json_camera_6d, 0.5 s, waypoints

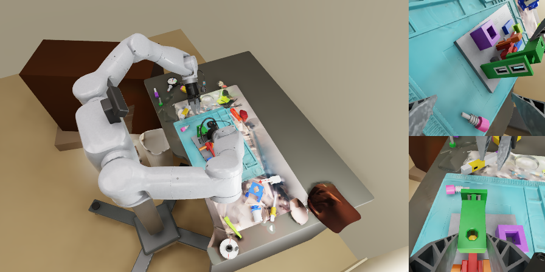R 10 -9 1243, -34 -9 93, 87 -41 28, 26. L -45 -126 1354, 19 96 18, -20 22 -96, 82. Camera 1118, 0 -57 -82
{"right": {"position": [0.010, -0.009, 1.243], "rotation": [-0.353, -0.909, -0.221, 0.870, -0.406, 0.280], "gripper": 0.026}, "left": {"position": [-0.045, -0.126, 1.354], "rotation": [0.961, -0.147, -0.233, -0.198, 0.218, -0.956], "gripper": 0.082}}

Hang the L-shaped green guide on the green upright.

{"right": {"position": [0.010, -0.004, 1.252], "rotation": [-0.352, -0.909, -0.222, 0.870, -0.405, 0.280], "gripper": 0.010}, "left": {"position": [-0.045, -0.126, 1.354], "rotation": [0.961, -0.148, -0.234, -0.199, 0.218, -0.956], "gripper": 0.082}}
